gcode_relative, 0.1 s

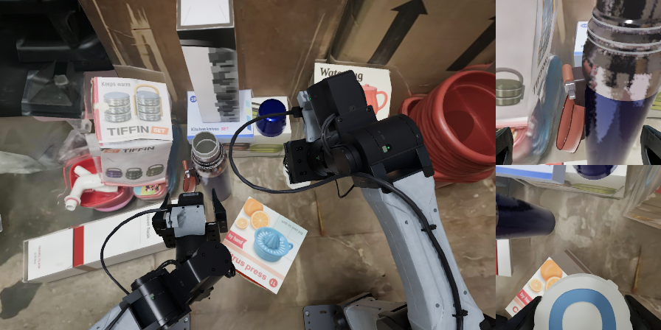R 285 -110 298, 29 23 -93, 18 -97 -19, 53. L 252 100 211, 95 7 -30, 7 -100 -3, 87. Camera 71 -3 870, 35 -2 -94, -5 -100 0

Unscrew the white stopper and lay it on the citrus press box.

T1 G91 G1 X-5.8 Y0.5 Z-9.1 A0.3 B2.4 C-3.2 S39.1
T2 G91 G1 X-0.8 Y-0.8 Z0.5 A-0.3 B-0.3 C-0.2 S86.8
